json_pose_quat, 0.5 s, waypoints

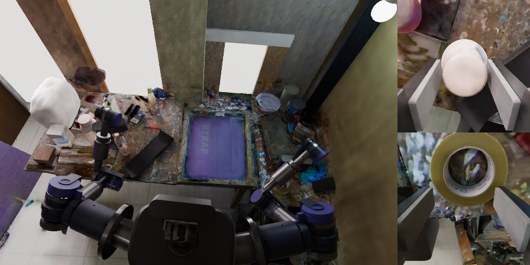R 400 -508 134, -12 0 -99, 0 -100 0, 52. L 506 473 220, 20 8 -98, 34 -94 -1, 37. Camera -150 -40 1371, 53 4 -85, 10 -100 2
{"right": {"position": [0.400, -0.508, 0.134], "rotation": [0.002, 0.998, -0.002, -0.058], "gripper": 0.052}, "left": {"position": [0.506, 0.473, 0.220], "rotation": [0.022, -0.980, -0.170, -0.104], "gripper": 0.037}}

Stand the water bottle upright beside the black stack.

{"right": {"position": [0.398, -0.507, 0.131], "rotation": [0.001, 0.999, -0.001, -0.055]}, "left": {"position": [0.512, 0.447, 0.216], "rotation": [0.020, -0.979, -0.169, -0.110], "gripper": 0.010}}
